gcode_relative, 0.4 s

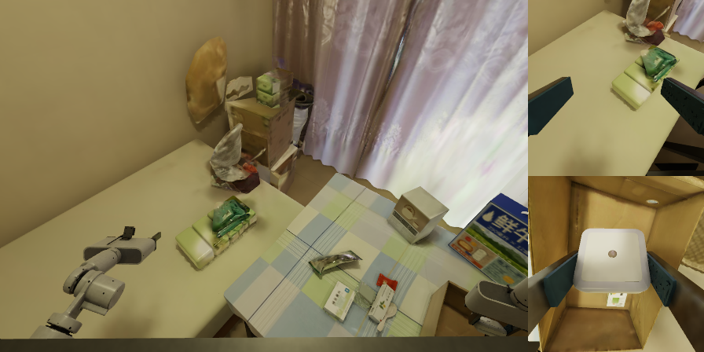R 249 -606 180, -3 -17 -99, -45 -88 16, 62. L 530 417 188, 76 1 -65, -2 -100 -4, 94. Base. Camera 57 -2 949, 71 0 -71, 0 -100 0

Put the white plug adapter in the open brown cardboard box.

T1 G91 G1 X-56.3 Y76.3 Z-88.9 A10.8 B-3.4 C-5.5 S21.3
M100 (base) 0.0 0.0 0.2
